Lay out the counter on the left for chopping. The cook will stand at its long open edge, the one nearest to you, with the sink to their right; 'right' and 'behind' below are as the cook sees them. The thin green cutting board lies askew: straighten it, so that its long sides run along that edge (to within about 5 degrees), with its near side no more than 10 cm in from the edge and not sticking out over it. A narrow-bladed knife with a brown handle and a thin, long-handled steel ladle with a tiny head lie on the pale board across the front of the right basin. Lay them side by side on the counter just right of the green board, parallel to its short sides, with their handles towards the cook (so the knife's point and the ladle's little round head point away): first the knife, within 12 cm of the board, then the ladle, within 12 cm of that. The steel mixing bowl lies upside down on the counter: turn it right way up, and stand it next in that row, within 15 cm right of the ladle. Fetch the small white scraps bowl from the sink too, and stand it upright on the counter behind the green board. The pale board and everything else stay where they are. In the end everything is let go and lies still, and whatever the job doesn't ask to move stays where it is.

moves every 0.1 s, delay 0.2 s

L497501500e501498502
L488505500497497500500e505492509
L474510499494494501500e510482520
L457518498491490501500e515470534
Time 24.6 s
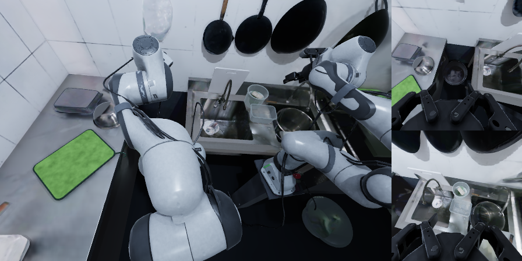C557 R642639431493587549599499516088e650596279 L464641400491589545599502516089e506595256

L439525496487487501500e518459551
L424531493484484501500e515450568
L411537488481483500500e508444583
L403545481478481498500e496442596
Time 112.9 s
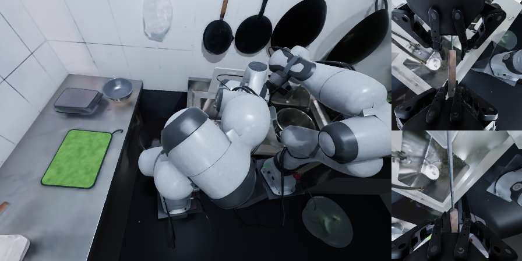C557 R596672406465591476557500418046e619578306 L580675396517598512557500418022e514576286

R521471508499504499500 L463496487501494499490
R530479508498508499500 L461494495501490499490
R538484508498511498500 L456493502501486499490
R533487506498509499500 L465494502501487498490
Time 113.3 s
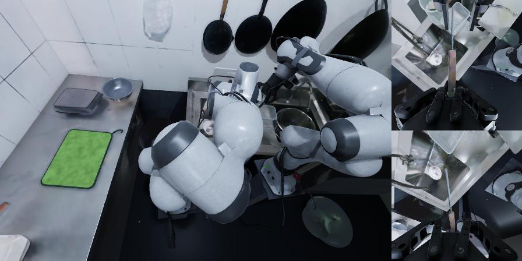C557 R600663409464591478556502417046e620578307 L569675393515598512561500420022e511578279

R534494506498511498500 L463495504501486499490
R537501505498513498500 L461495506500484499490
R543507506498515498500 L455494508500482499490
R536508504498513498500 L462495507500485500490
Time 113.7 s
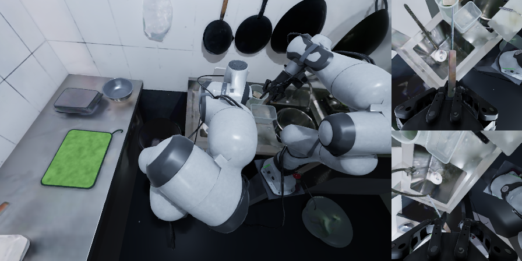C557 R610660412462591481547502412046e619578308 L558673395515598514570500428022e510580275

R538512505498513498500 L460496507500484501490
R540515507499514498500 L458497507500483501490
R545517508499516498500 L453497508500482501490
R537515507499513498500 L461497505500485501490
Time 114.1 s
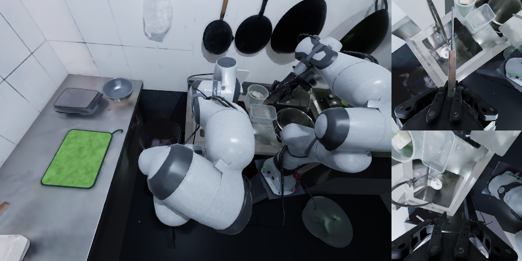C557 R621662413460590485536500407046e617577310 L546672398513598516580499440022e512582272

R538516506499514499500 L460498505500485501490
R540517507499515498500 L459498505500484501490
R546520507499517498500 L454499507500482501490
R537516505499513498500 L463499505500485501490
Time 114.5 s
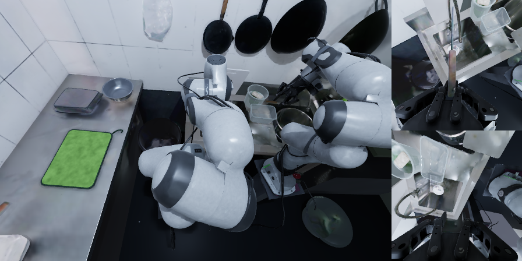C557 R632666415458590490523500403046e616576314 L535672401511598518588499452022e514583272

R538518504498514498500 L462500505500485501490
R540519504498514498500 L460501505500484500490
R545521504498516498500 L455501506500482500490
R537518503499513499500 L463501505500485500490e515504504
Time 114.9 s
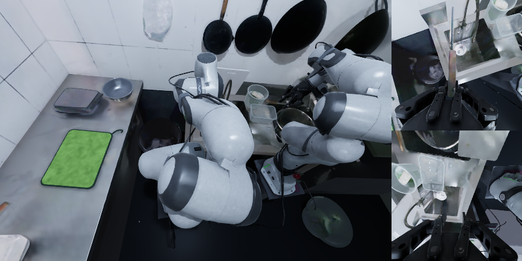C557 R641669416458590495511499401046e617575317 L524672404508598519593500464022e517584273

R538519502498514499500 L462502506501485501490e516503507
R540521502498514498500 L460503507501484501490
R545524501498516498500 L455504508501482501490
R536520500498513498500 L463503507501485502490
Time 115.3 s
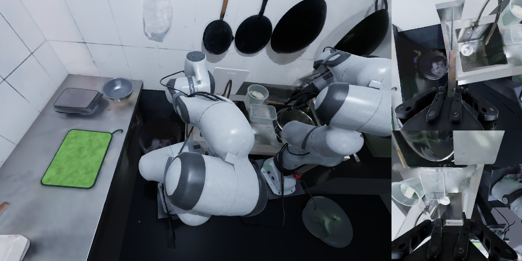C557 R653675417458591501496499400046e619572323 L511673406505598519598498480022e521584275

R536521499498513499500 L462504508501485501490
R538522499498514499500 L461506509501484501490
R543525498498516498500 L456508510501482501490
R536521498498513499500 L464508508501486500490
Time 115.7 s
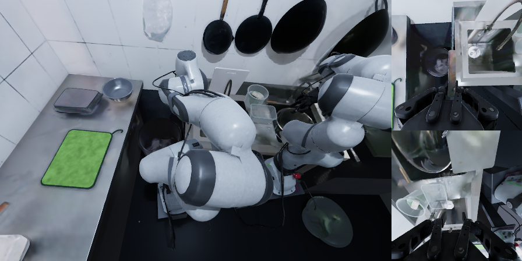C557 R664680417458591506483498402046e622570328 L500673407502598520600499495022e525583279

R536523497498513499500 L463509508501485500490
R538524497498514499500 L461510509501484500490
R542527496498516498500 L456511509500482500490
R534522496498513499500 L465510508500486500490
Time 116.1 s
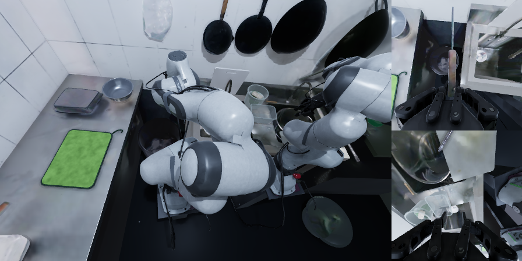C557 R674686417460591511469498405046e627569333 L489675409498598521599500510022e527582285

R534524495498513499500 L464511508500486500490
R536525496498514499500 L463512510500484500490
R540527496499516499500 L458512511500482501490
R532522497499513500500 L466510510500486501490
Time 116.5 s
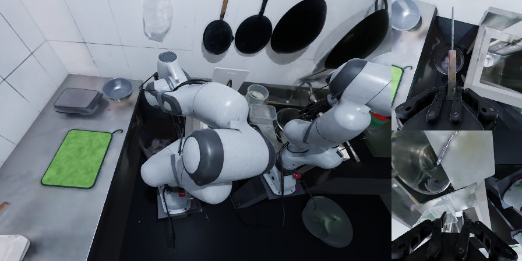C557 R684693416463592515457498410046e633567338 L477678410495598520597500525022e527579292

R533524497499513500500 L466511511500486500490
R535525498500515500500 L464513512500485500490
R540527499500516500500 L459515512500483500490
R532522500500513501500 L467512511500486500490
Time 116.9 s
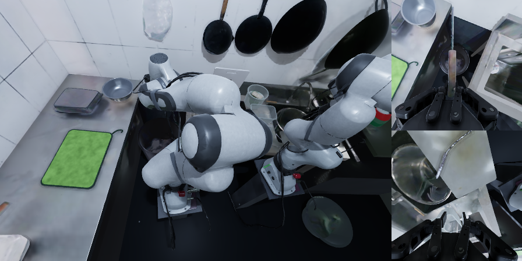C557 R694700413466592518446497416046e639567343 L466681410492598519592500539022e526576300

R533524499500514501500 L466514511500486500490
R535526499500515501500 L464515512501485500490
R539529497500516500500 L459517511501483501490
R532524498500513500500 L467515510500486500490
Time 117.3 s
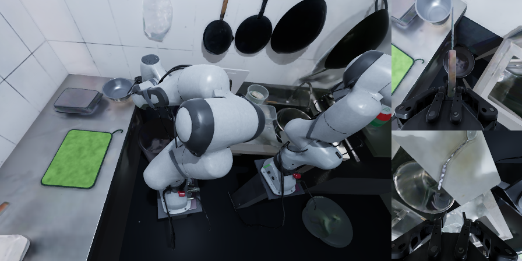C557 R703707411469592522436497423046e648567347 L454685411489598517585500553022e522573309

R533526497500513500500 L466516510500486500490
R534527496500513500500 L465517511501485500490
R538530494501515500500 L460519512501483500490
R532525496501512500500 L468517511501486499490
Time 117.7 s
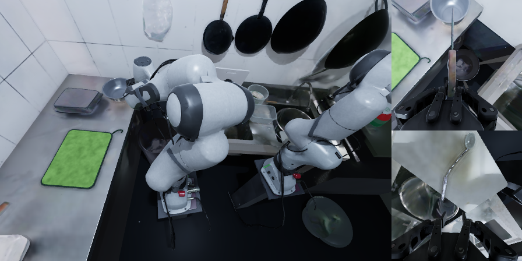C557 R711714409472593526426497432046e656569351 L443689411486598515576501565022e516571317

R533527495501512500500 L467519511501486499490
R535529494501512500500 L465520512502485499490
R538531493501513499500 L460522511502483499490
R532527494501510499500 L468519511502486499490
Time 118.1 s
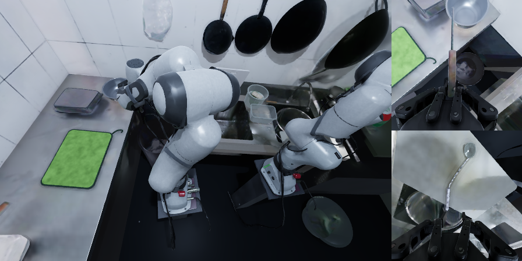C557 R720721406476593529418496443046e665571355 L432694411484598512566502575022e508569325

R522519497501506499500 L468520512502486498490
R514511501501503499500 L467522512503485499490
R509504503 L463524512503484499490
R507501504 L470520513504487498490
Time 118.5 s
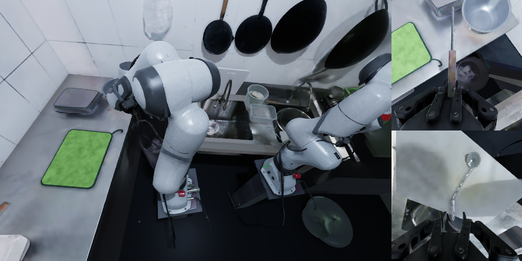C557 R727728404478593530413496451046e673575358 L421699410481598508554503584022e495568331

R506500503 L470522514504486497490
R505500503 L469523514505485497490
R504500502 L465526513504484498490
R504500502 L471523512504487497490
